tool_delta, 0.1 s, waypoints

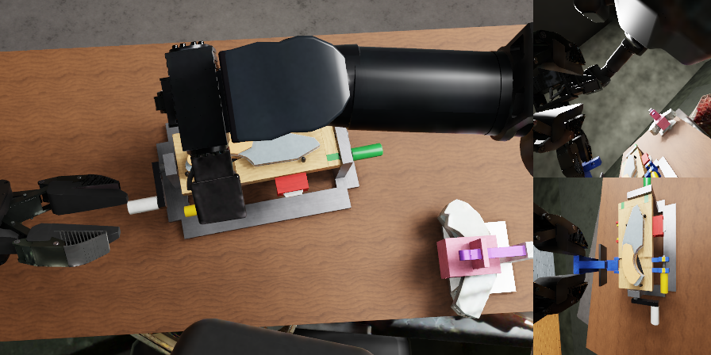R -78 798 269, -6 94 33, -98 0 -17, 30. L -156 679 98, 100 0 6, -4 71 71, 50. Camera 1266, 0 98 20, 100 0 0

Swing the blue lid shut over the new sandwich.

R535500494499505499493 L500500500500500500499
